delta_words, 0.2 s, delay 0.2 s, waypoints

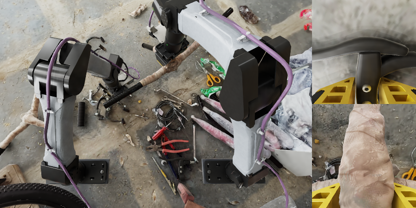R 52 545 335, -4 100 8, 77 -2 64, 46. L -193 785 273, 0 100 -1, 73 0 -68, 21. Camera 799, 0 97 26, 100 0 0

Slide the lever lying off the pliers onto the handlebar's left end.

R right 0 tipaway 0 close 46 L right 1 up 30 away 1 tipaway 0 close 21
